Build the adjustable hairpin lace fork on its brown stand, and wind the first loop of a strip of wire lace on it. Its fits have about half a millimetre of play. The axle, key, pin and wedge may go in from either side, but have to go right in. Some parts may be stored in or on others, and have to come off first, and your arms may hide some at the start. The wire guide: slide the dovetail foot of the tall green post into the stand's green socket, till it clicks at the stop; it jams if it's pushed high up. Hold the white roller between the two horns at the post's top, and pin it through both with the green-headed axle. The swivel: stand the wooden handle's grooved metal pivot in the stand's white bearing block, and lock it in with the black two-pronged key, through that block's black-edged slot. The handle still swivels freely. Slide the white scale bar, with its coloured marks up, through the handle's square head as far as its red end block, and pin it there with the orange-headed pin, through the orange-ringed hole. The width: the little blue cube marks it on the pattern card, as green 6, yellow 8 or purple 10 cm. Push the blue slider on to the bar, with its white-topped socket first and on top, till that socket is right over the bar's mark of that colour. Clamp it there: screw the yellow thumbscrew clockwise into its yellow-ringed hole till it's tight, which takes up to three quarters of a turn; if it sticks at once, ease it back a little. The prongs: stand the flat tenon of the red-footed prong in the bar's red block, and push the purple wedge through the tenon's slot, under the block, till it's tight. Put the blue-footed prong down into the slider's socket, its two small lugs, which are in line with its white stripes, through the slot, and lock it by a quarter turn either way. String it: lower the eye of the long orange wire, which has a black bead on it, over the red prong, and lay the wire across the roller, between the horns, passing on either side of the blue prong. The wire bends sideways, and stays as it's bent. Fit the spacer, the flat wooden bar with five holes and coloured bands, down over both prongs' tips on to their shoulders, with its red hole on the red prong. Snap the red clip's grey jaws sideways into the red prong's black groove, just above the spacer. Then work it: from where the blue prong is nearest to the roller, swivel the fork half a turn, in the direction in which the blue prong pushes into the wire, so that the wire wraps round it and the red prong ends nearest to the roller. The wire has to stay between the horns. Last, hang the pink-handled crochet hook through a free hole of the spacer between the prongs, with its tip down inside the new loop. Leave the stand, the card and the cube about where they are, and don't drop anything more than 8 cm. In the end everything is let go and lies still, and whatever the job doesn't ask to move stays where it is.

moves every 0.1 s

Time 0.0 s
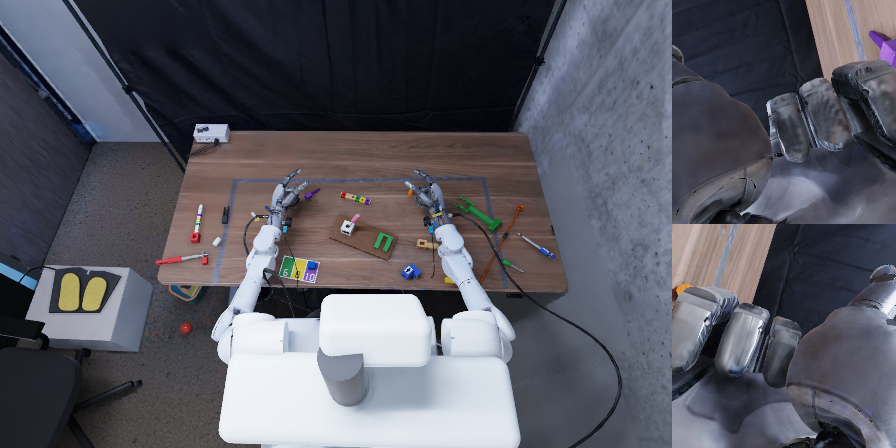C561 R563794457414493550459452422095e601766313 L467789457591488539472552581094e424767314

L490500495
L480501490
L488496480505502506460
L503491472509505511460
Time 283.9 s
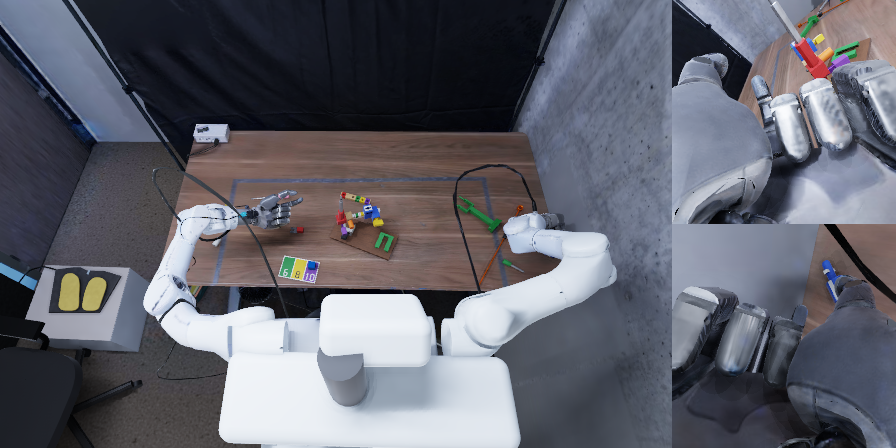C561 R683811399549575457429505429038e634695333 L463772428592463512538593497028e393731323

R502505506e500510499
R502505505
R502504506501500500500
R502503506
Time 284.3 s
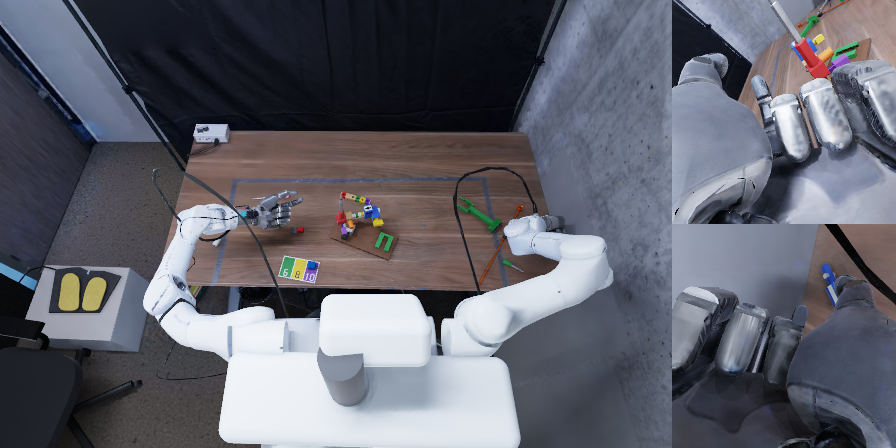C561 R684814398549575456429505430038e634697333 L463772428592463512538593497028e393731323

R501503508
R499501508
R498498508
R497497508
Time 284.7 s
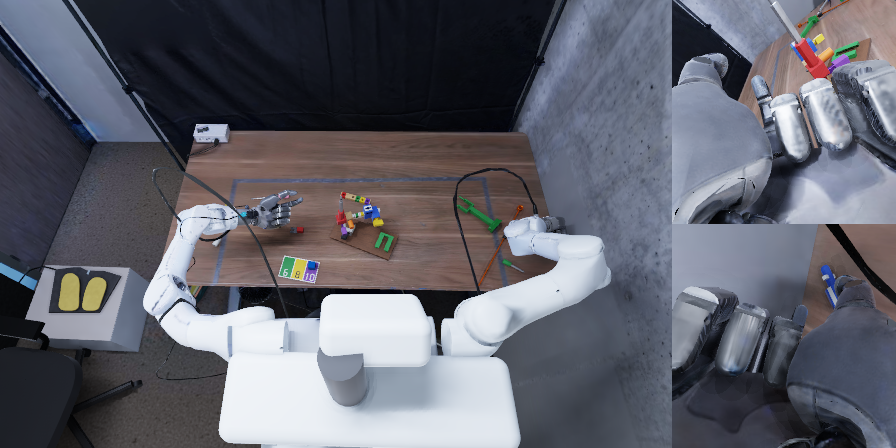C561 R685815398549575456429505430038e634698334 L463772428592463512538593497028e393731323

R497497509
R497497509
R497497508
R498497506
R499498504
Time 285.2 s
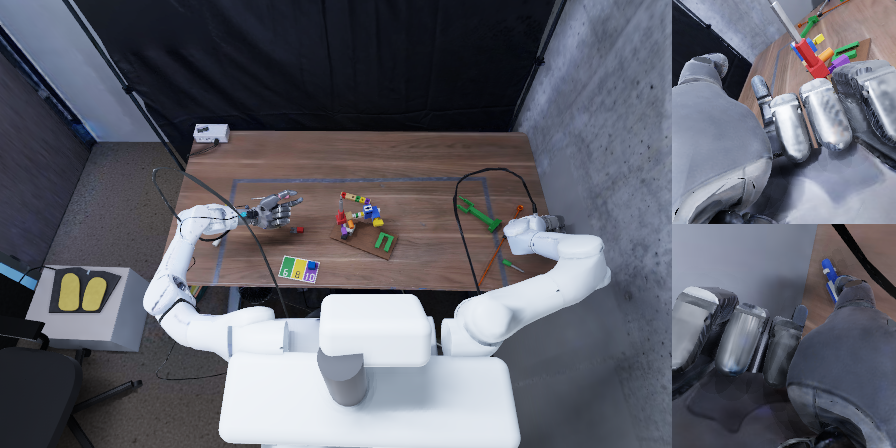C561 R685814400549575457429506430038e633698334 L463772428592463512538593497028e393731323

R499499503
hold
hold
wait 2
R502510499500500499495
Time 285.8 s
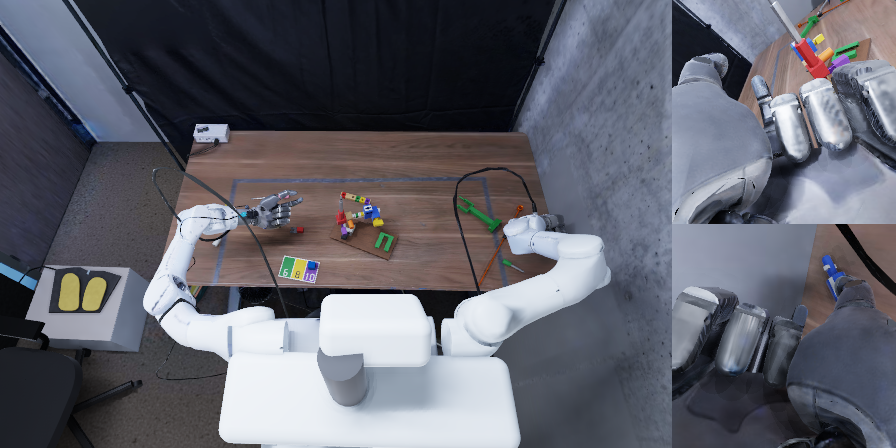C561 R685815401550576457430507429038e633699335 L463772428592463512538593497028e393731323

R503519499500501499495
R502520496
R502516497
R502514498
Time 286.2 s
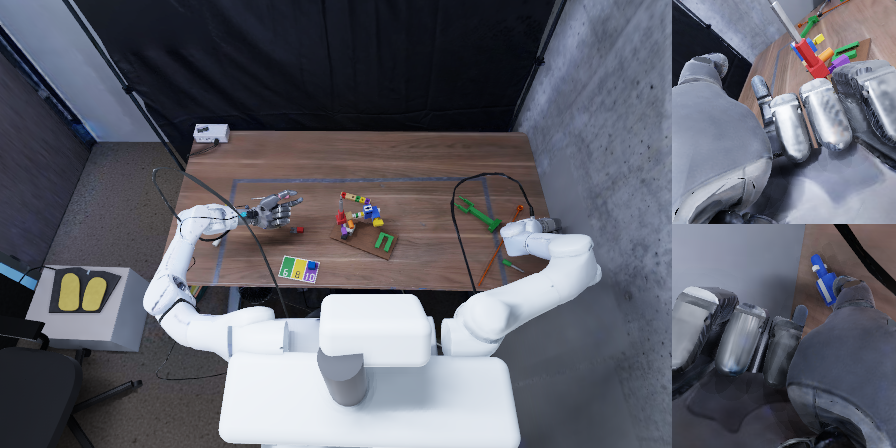C561 R685821400550575457429507430036e632703337 L463772428592463512538593497028e393731323

R501512498
R501509497
R501508498
R501508498
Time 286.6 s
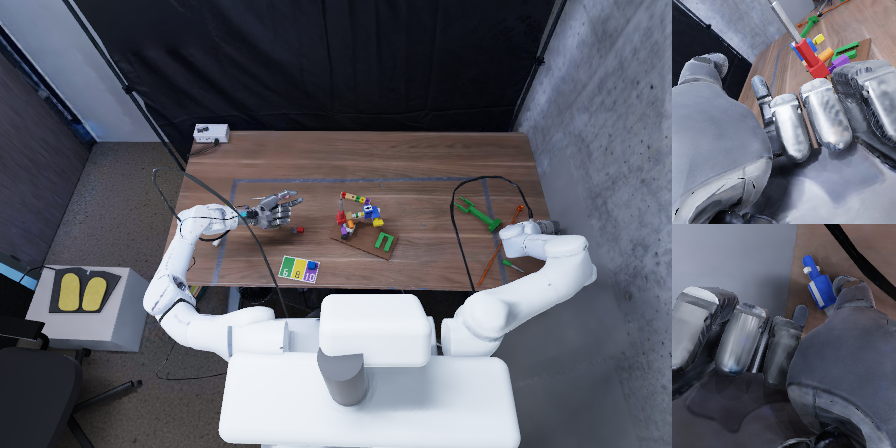C561 R686824400550575457429507430036e631706338 L463772428592463512538593497028e393731323

R501509498
R501507498
R501505499500500500492
R501504499500500500492
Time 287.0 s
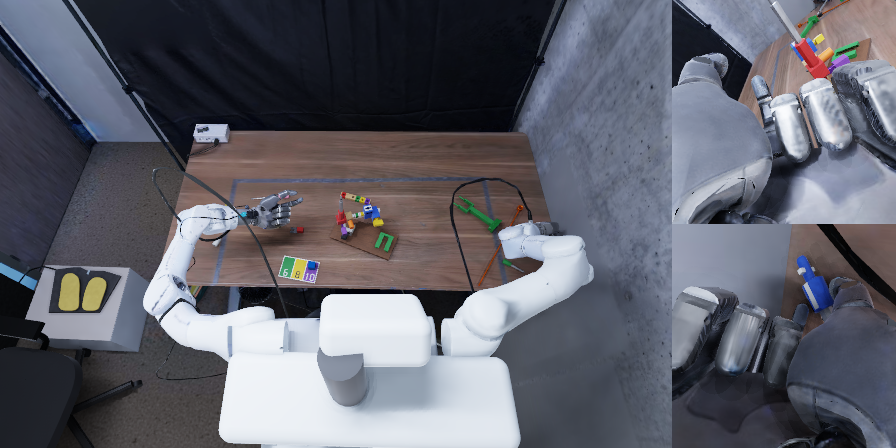C561 R686826400550575457429507430030e630707338 L463772428592463512538593497028e393731323

R500503499500501500471
R500502499500501500475
R500501499500500500486
R500501499500500500486
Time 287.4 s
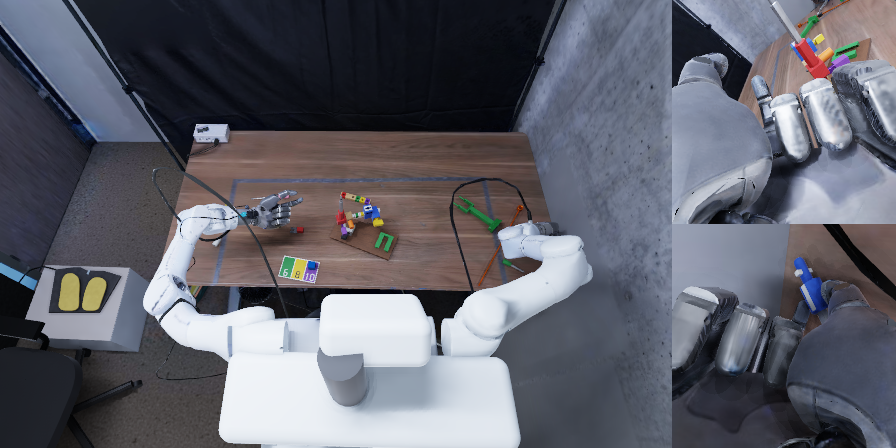C561 R686827400550575457429507430017e630708339 L463772428592463512538593497028e393731323

R500501498499500500486
R500501498
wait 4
R499488503501500502490
R497476507501499503490
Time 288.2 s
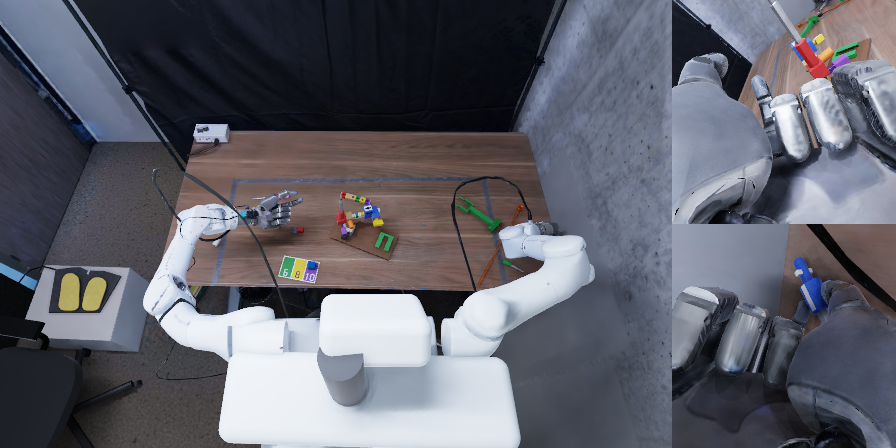C561 R685825399549576456429505430017e631706337 L463772428592463512538593497028e393731323

R488466521504497507490
R476464533507495511490
R473468532507496511490
R473474527506497509490
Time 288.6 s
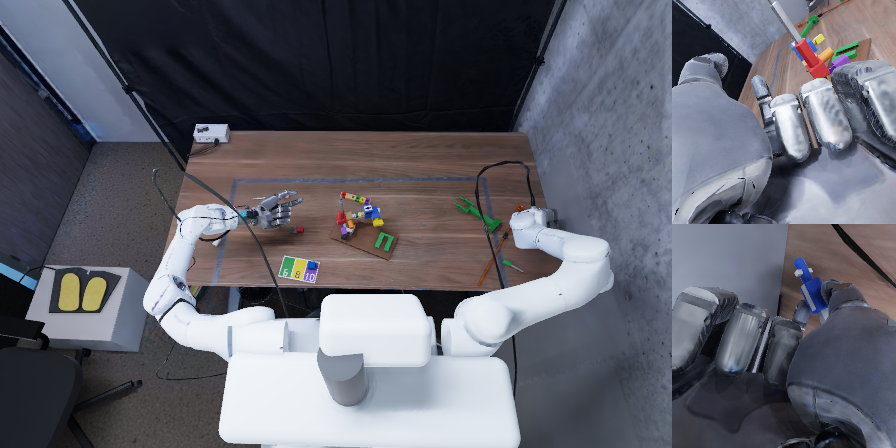C561 R677814409540584463432500426017e635697331 L463772428592463512538593497028e393731323

R474479522506497508490
R473480519506496509490
R472481518505496509490
R472481518505497508490e502488493
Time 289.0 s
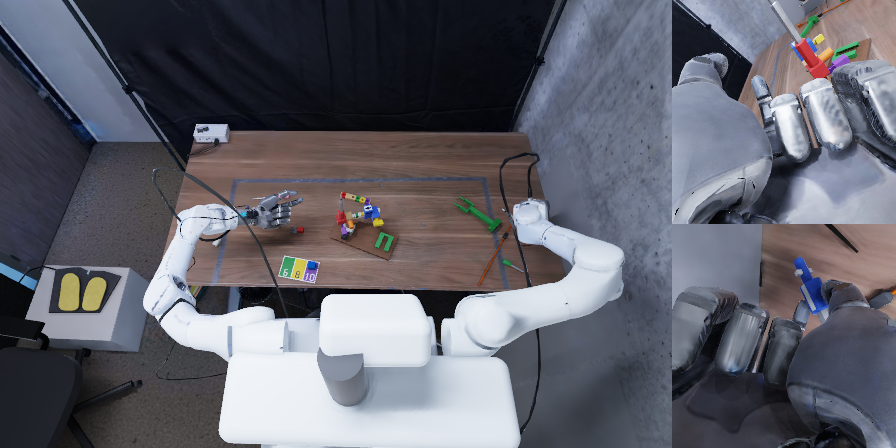C561 R665808415530591470436496423017e637694326 L463772428592463512538593497028e393731323

R471481518505497508490e502489494
R470482517505496508490
R471483515505497508490
R470484513505497509490
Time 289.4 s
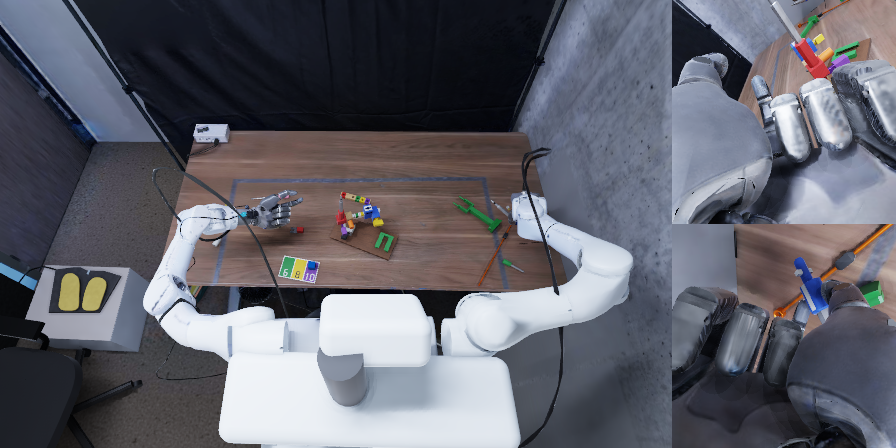C561 R653803420521595476440493420017e638691323 L463772428592463512538593497028e393731323

R468484514506497509490
R469483515506497509490
R468484514505496509490
R468483513505497509490e501495495
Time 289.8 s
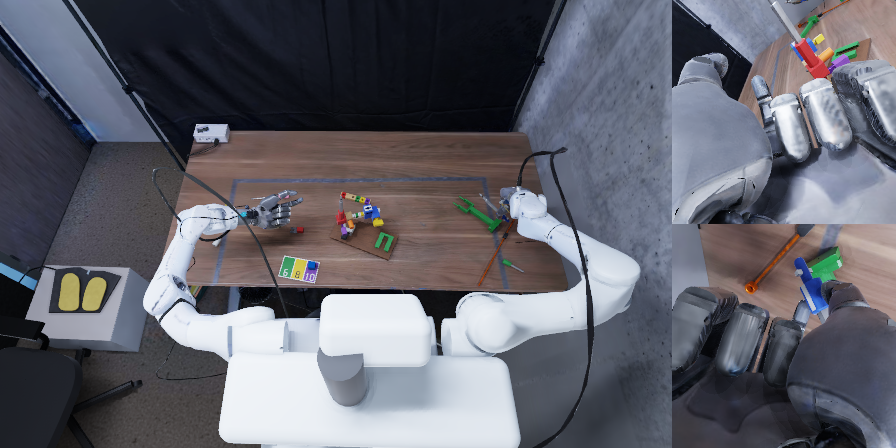C561 R642799423511598482445491417017e639691320 L463772428592463512538593497028e393731323

R468484512505497508490e501495496
R469485512506496507490
R467486510506496509490
R468487509505497509490
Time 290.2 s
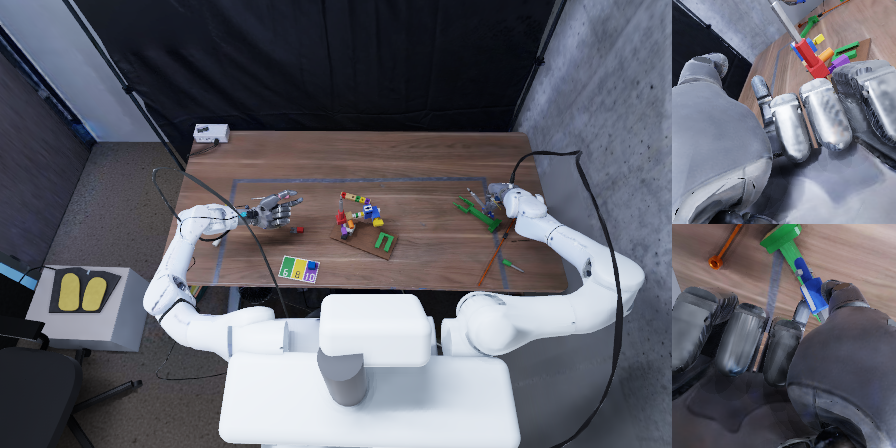C561 R627794426498599489451489414017e639691317 L463772428592463512538593497028e393731323

R468486511505497508490e500498499
R466485510505497508490
R468487508505497508490
R467488507505497509490
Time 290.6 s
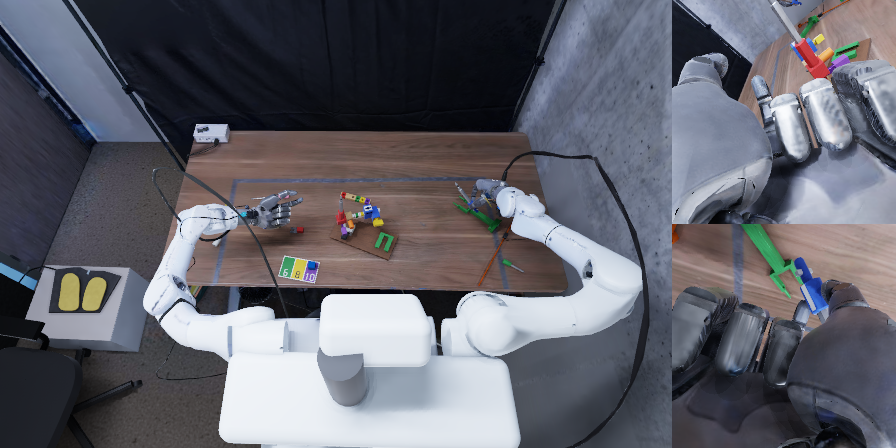C561 R613790429486599494456488411017e639691316 L463772428592463512538593497028e393731323

R466488508505496509490
R467489507505496508490
R468490505505497508490
R466490504505497508490
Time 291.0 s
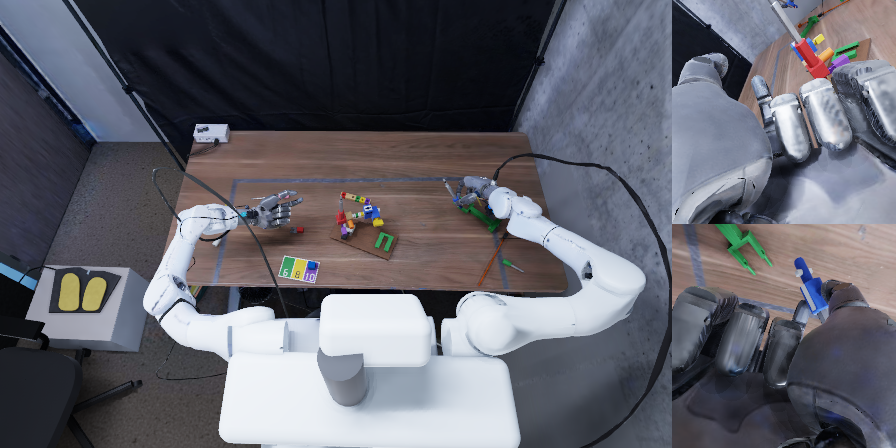C561 R599786431474597499462489408017e639692316 L463772428592463512538593497028e393731323

R467490504504497508490e499495505
R467491504504497508490e498494507
R467491504505496508490
R467492502504496508490
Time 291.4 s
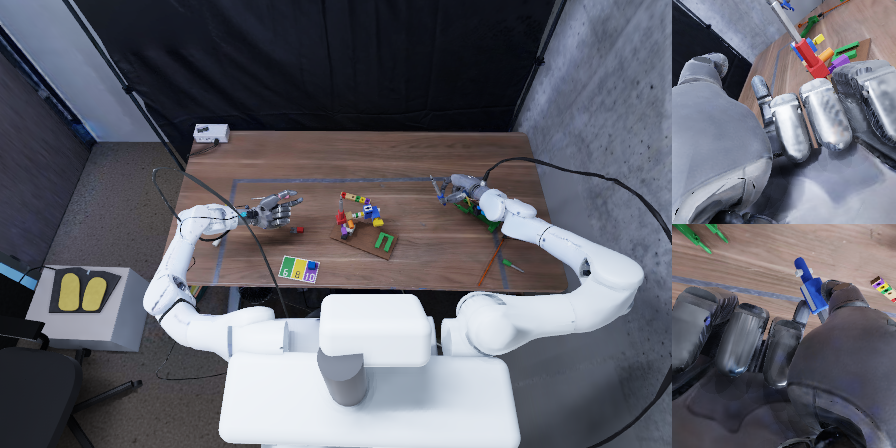C561 R586783432462592503468490406017e639691319 L463772428592463512538593497028e393731323

R467493501504497508490
R465492502505497509490
R466494501504496508490
R466495499504496508490e496495515
